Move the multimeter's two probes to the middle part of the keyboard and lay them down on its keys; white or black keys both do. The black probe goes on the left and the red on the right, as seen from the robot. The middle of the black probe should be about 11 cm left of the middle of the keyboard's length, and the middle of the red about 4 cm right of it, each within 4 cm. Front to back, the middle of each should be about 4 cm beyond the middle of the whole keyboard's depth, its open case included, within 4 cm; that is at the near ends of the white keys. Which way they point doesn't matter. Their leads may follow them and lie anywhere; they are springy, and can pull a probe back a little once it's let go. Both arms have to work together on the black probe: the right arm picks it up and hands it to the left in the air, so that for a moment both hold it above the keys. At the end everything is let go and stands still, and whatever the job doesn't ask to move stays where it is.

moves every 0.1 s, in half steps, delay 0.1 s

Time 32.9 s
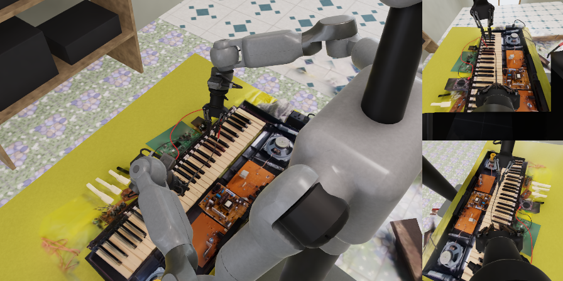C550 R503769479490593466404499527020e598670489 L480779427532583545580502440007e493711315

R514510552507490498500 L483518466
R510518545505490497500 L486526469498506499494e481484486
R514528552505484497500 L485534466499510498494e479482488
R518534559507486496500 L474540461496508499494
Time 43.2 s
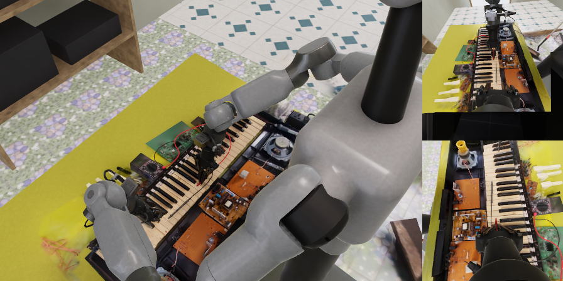C550 R492797444481596478423499564007e587684480 L462771403535584542575501434045e479692297

R501500498498500499511
R500500500500500500510
hold
R499502504
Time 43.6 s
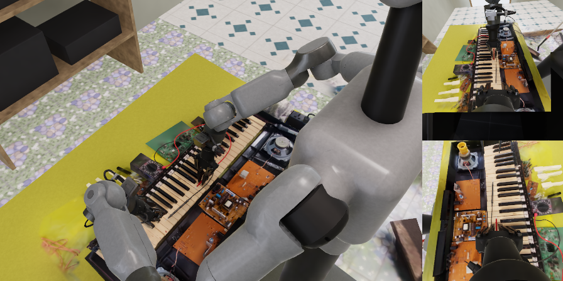C550 R492797443481595477423500564016e587683480 L462771403535584542575501434045e479692297

R499502504
R499502504
R504476509
R508448515
R518418530500500500528
R526402541499500502527
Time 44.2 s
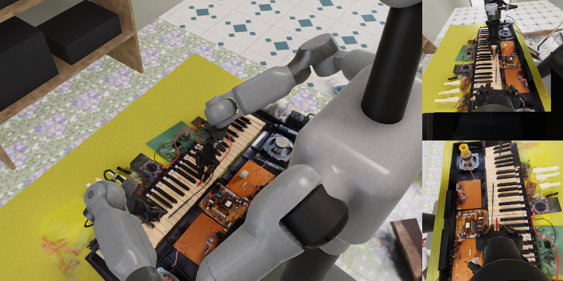C550 R494790445482596477423501564025e590679483 L462771403535584542575501434045e479692297

R532398553499500502519
R538400557499502502505e554424543
R521438542e532448526
R506476523
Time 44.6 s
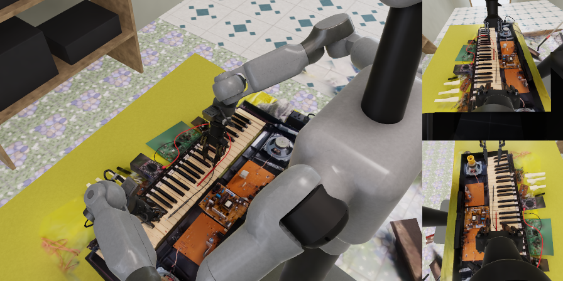C550 R500773454481595477423500564044e598669489 L462771403535584542575501434045e479692297

R501496502
R501496498
R499496498
R498496499
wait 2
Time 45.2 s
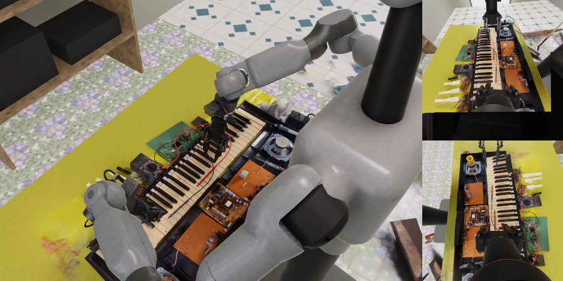C550 R500773454481595477423500564044e599667490 L462771403535584542575501434045e479692297

hold
hold
hold
hold
